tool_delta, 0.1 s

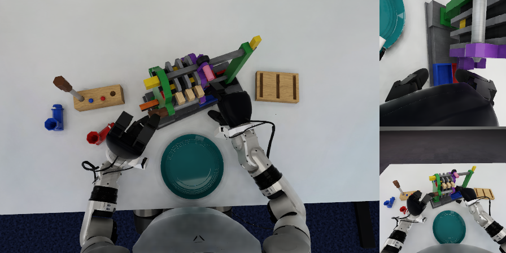R 61 637 198, -59 73 35, -27 -58 76, 45, tips -14 53 126, -15 108 124, -48 41 56. L -83 553 135, 58 6 82, 39 -90 -21, 25, tips 8 60 123, 10 93 130, 47 35 55. Camera 692, 1 98 20, 100 -1 0

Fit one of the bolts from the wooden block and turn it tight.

R502500501500501499505t500500500i500500500 L500500500500500499506t500500500i500501500
